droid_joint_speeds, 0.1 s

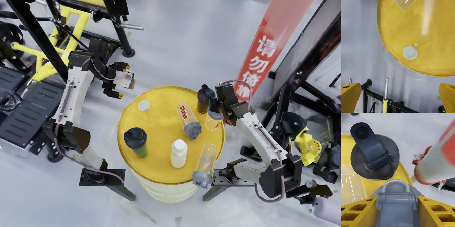R joints 20 65 55 -41 14 16, 302 -240 195, 65 -2 -76, -2 -100 1, 42. L joints -10 96 112 -84 22 95, 336 185 302, 28 -43 -86, -88 25 -41, 93. Camera -199 -17 986, 49 0 -87, 0 -100 0

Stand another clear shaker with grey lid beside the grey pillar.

[0.01, -0.01, 0.02, -0.01, 0.07, -0.01, 0.60, 0.00, 0.00, 0.00, 0.00, 0.00, 0.00, 0.01]
